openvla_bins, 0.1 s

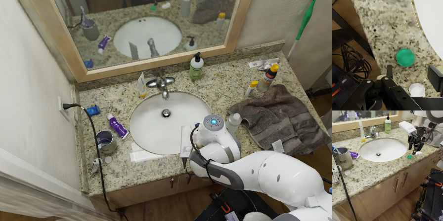R 158 195 1154, -1 46 89, 8 -89 45, 56. Camera 1172, 0 -45 -89

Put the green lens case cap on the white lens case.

127 130 131 128 137 146 163
